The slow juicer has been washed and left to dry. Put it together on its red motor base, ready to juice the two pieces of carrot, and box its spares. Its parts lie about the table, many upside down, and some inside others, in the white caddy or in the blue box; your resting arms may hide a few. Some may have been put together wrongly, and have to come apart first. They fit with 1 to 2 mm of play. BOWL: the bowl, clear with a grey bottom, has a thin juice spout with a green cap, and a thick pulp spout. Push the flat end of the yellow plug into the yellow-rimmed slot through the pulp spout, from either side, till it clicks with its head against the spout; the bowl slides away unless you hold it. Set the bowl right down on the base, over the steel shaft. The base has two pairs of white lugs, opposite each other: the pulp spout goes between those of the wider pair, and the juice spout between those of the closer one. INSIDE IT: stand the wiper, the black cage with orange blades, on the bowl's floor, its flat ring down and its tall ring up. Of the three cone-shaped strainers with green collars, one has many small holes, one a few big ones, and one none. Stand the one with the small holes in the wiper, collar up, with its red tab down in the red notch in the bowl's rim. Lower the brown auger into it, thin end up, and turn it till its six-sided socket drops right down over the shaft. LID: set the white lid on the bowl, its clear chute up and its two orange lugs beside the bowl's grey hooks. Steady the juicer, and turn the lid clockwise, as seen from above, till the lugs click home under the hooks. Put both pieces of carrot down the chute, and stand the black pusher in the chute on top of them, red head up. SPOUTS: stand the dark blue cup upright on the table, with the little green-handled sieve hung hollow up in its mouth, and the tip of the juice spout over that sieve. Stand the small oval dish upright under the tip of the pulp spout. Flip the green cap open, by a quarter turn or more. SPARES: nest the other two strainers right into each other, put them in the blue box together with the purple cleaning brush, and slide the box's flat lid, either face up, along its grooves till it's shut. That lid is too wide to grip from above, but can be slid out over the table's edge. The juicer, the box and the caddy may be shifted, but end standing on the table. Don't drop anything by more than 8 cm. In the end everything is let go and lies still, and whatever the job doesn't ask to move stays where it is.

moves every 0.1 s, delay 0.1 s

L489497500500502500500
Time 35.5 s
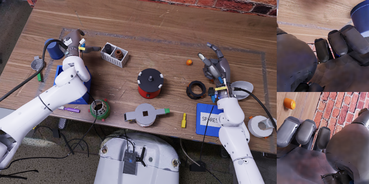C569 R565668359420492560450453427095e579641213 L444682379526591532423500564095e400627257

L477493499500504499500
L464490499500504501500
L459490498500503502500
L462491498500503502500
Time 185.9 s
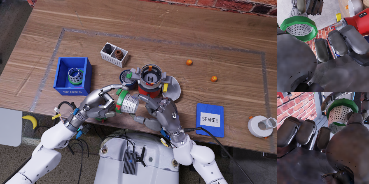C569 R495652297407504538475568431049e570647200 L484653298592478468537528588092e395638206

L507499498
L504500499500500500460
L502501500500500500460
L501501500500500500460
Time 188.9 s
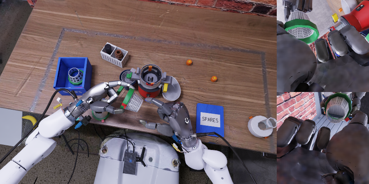C569 R505651293407504537475568431069e571647195 L489652301591505460539522590076e391636214

L509491520513505515490
L509490520513505515490
L509490521513505515490
L510490521513505514490
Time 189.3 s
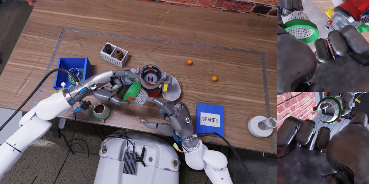C569 R506651293408504538475568431069e570647194 L493651308584531456541515590076e388633224

Re491503498 L511490521512506514490
Re491503498 L511490520512506514490
R502499501 L511490521513505515490
L511490521513505515490
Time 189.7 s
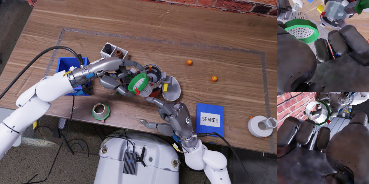C569 R506651293407504538475568431069e567648194 L497649315572555457545510589076e388629236

L511490521513506514490
L511490521513506514490
L511491521513505514490
L512491520513505514490
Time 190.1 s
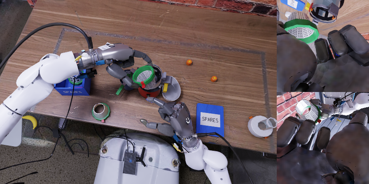C569 R506651293407504538475568431069e567648194 L501648323555575463551505586076e390626247

L513492519512506514490
L512493518512506514490
L510494517512505512490
L507495511508503507490
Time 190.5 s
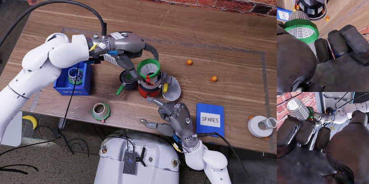C569 R506651293407504538475568431069e567648194 L505647330535590474557502582076e394622258

L506498508506503507490
L504503507507503509490
Re495501499 L505501507507503508490
Re495501499 L504500505504502505490
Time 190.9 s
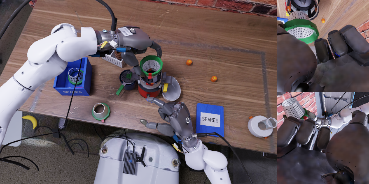C569 R506651293407504537475568431069e567648194 L507647333523596482560501580076e397619263

L503502503504502504490
L501506503504502505490
L502507502504502506490
L502504501503501504490
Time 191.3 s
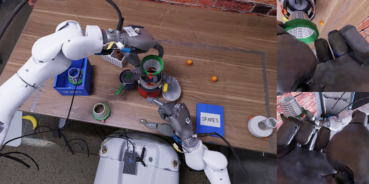C569 R506651293407504538475568431069e566648194 L508649334516598487562501579076e399618266

hold
hold
hold
hold
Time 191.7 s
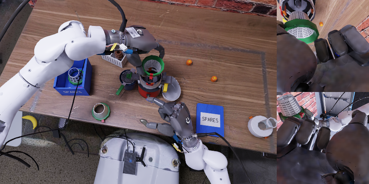C569 R506651293407504538475568431069e566648194 L509650334513598489562500578076e400618266

L499506501
L499512502499500500490
L500516500
L500517499
L500516498
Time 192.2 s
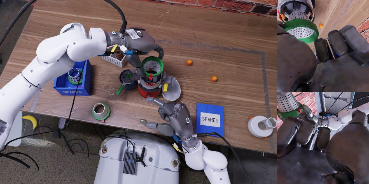C569 R506651293407504538475568431069e566648194 L508653335513598488562501578076e400619266

L500516498
L500511498
L500509498
L500509499
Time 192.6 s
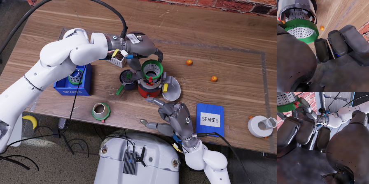C569 R506651293407504538475568431069e566648194 L508658335513598488562501578076e400620265

L500510499
L500508499
L500507499
L500508499
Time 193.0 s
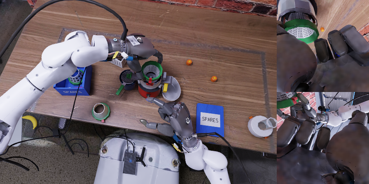C569 R506651293407504538475568431069e566648194 L508661335513598488562501578076e401621265

L500509498
L500506498
L500503498
hold
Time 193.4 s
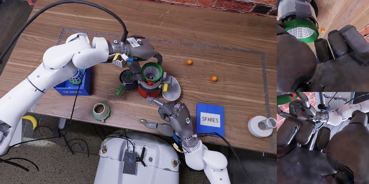C569 R506651293407504538475568431069e566648194 L508663335513598488562501578076e401621265

hold
L500501499500500500522
L500501499500500500522
L500501500500500499516
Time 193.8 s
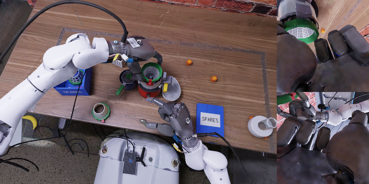C569 R506651293407504538475568431069e566648194 L508663335513598488562501578083e401621264

hold
hold
hold
hold
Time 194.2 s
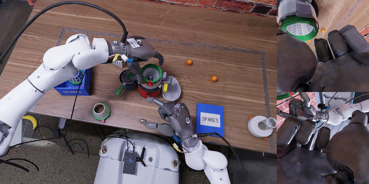C569 R506651293407504538475568431069e566648194 L509663335514598488562501578092e401621264

L498488501
L496475502
L496466506
L496465508
L497479505
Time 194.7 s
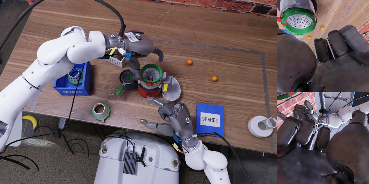C569 R506651293407504538475568431069e566648194 L507655335514598487562502578092e400620265

L499491504
hold
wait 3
L497502503500495500500
L493503506500490500500
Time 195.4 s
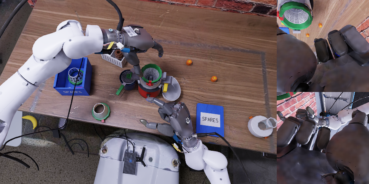C569 R506651293407504538475568431069e566648194 L507651336514598488561501579092e399619266

L485508512500486500496
L478511519500483500500
L483509513500488501500
L483509512500490500487
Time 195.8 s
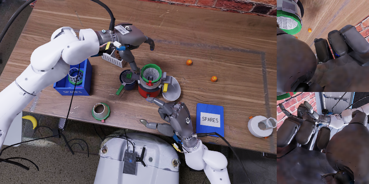C569 R506651293407504538475568431069e566648194 L500653343516598492544500590091e397621261

L479510518500488500487
L477512520500487500500
L478512519500487500488
L476513520500486500487
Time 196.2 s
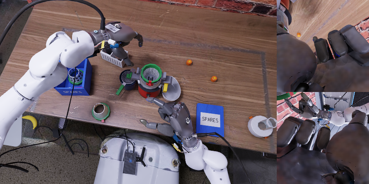C569 R506651293407504538475568431069e566648194 L493657350517598495529500596073e395622258

L478512520500487500500
L479513520499487500487e500502497
L478514521499486500486e501502498
L479514519500488500500
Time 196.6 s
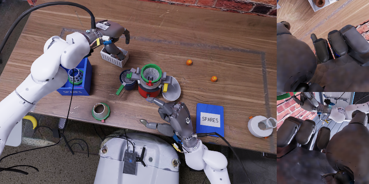C569 R506651293407504538475568431069e566648194 L483662359518598498509500600052e395624256

L483514517500488500496
L486515513500489500500
L491513510500491500500
L493511508500493500500
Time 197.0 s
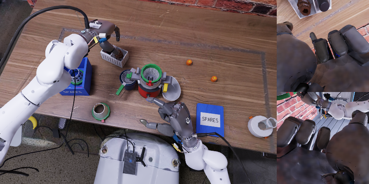C569 R506651293407504538475568431069e566648194 L476667366517598502492500600044e397626256

L496507505500495500500
L498508503500496500500
L499509502499496499500
L499510501499496499500
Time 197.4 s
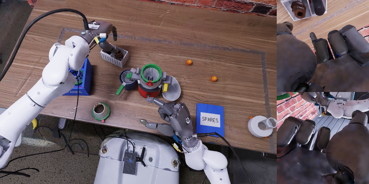C569 R506651293407504538475568431069e566648194 L474670369517598503485500599044e399628256

L499508502500497500500
L500508501500497500500
L500508502500496500500
L501507501
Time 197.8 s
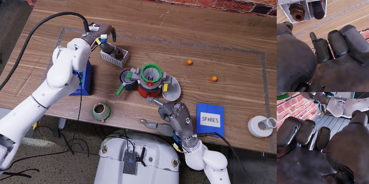C569 R506651293407504538475568431069e566648194 L473672370517598504480500598044e401629256

L502504499
hold
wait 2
L502510500
L503518501
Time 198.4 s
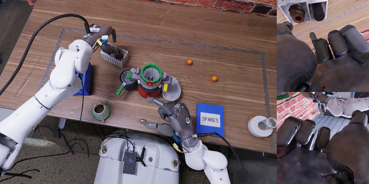C569 R506651293407504538475568431069e566648194 L473674370517598504478500598044e402630255

L503518499
L503515498
L503512500
L503513499
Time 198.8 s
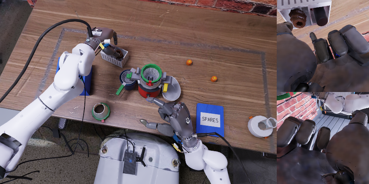C569 R506651293407504538475568431069e566648194 L474680371517598504478500598044e404631255

L503511499
L503509499
L502508500
L502508500
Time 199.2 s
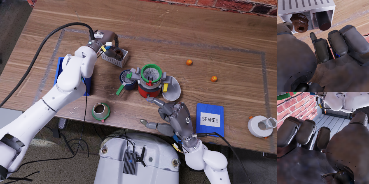C569 R506651293407504538475568431069e566648194 L475684371517598504478500598044e405632255

L502508499
L502506499
L501503499500500500460
L501501499500500500460
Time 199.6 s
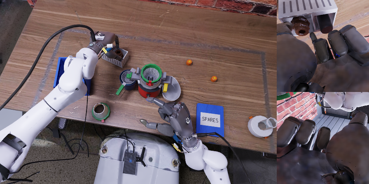C569 R506651293407504538475568431069e566648194 L475686371517598504478500598036e406632255

L500501499500500500475
L500501499499500500475
L500502499499500500475
hold
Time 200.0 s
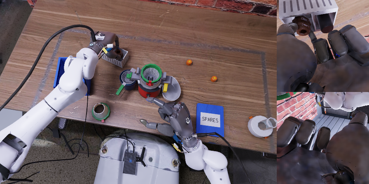C569 R506651293407504538475568431069e566648194 L475686371517598504478500598027e406632255

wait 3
R509492508499502501500 L500488500
R518485516499504501500 L500475500
R530474525500505501484 L500460503
R536469530500505500484 L499451506503500500490
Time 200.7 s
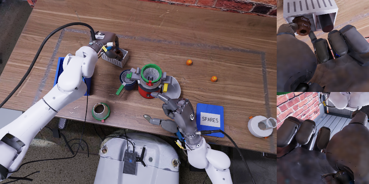C569 R511647297409503541472567431066e567648194 L475682369517599501478503598027e405631255

R536465535501505500480 L500450506503500499490
R533466537501505500487 L500452505502501497490
R516474533501504500500e512495517 L502461501499502490490
R500481529501504500500e505498516 L503468499497503485490
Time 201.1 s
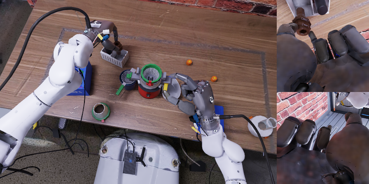C569 R524635311412503547466566433041e571647198 L476666369521598500480505598027e402628257

R492491515 L503475494496504484490
R495495504 L503478491496504483490
R499498501 L504481489495503483490
L505484488495503483490
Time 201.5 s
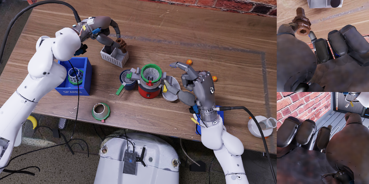C569 R523632316413503549465566434041e572646201 L479657365544589490488517598027e399628254

L509484485495503483490e496504489
L508484485494503483490e497504489
L508485484495504483490
L509485485495503483490
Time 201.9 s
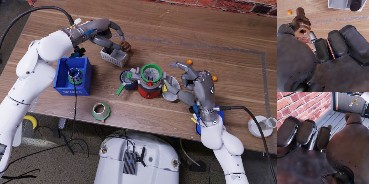C569 R523632316413502549464566434041e572646201 L484652358564574479499528596027e398631250

L510487483494503483490
L511486482494504482490
L510486483494504482490
L510487483494503483490
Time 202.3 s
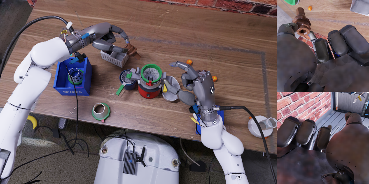C569 R523632317413502549464566434041e572646201 L488646350579553469513535593027e401635245

L511487483494503483490
L512487482494503482490
L511488482494503482490
L511489482494504483490
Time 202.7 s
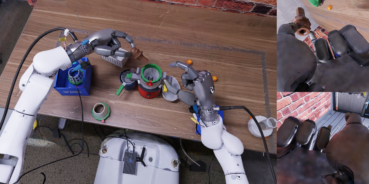C569 R523632317413502549464566434041e572646201 L493641343587528460528539588027e405639241

L511489484494504483490
Re505498502 L510489486495503483490
Re505498502 L506493491497501489490
L505495492497502491490
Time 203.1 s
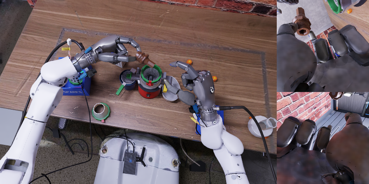C569 R523632317413502549464566434041e573646201 L497638336589504454541538583027e411642237

L505492492497502489490e507503497
L506493493497502490490
L505497495498501494490
L504496496498501494490
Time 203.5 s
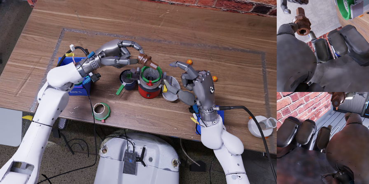C569 R523632317413502549464566434041e573646201 L499636333587490451549536580027e414644236

L503494496498502492490
L504495495498502491490
L504495496498501492490
L504494497497502491490
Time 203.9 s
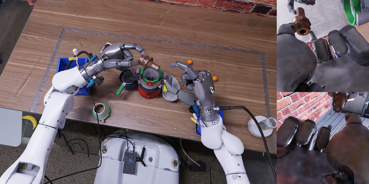C569 R523632317413502549464566434041e573646201 L501634330584478450555533577027e418645235

L503496497496502490490
L502497499498501494490
L501497501
L500495502
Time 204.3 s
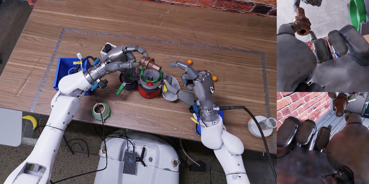C569 R523632317413502549464566434041e573646201 L502635329580469449559532574027e421646235

L500495502
L500496501
L500496501
L500496501
L500497501
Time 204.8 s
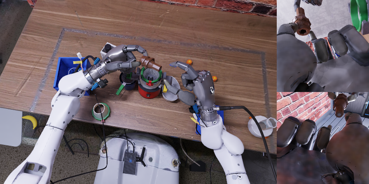C569 R523632317413502549464566434041e573646201 L502634329580469449560531574027e421646235

hold
hold
hold
R496500504500497501500
R491499508501495503500
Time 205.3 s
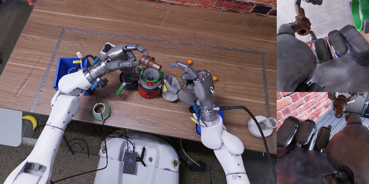C569 R523632317413502549465566434041e573646202 L502633330580469449559531574027e421646235

R488499509501497502500
R487501508
R489501505
R491501504
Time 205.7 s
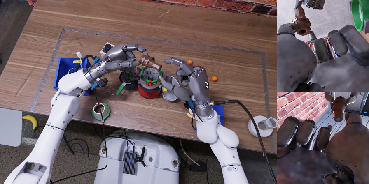C569 R519631320411500546465566433041e571646208 L502633330580469449559531574027e421646235

R492501503
R492501504
R493501504
R493501503
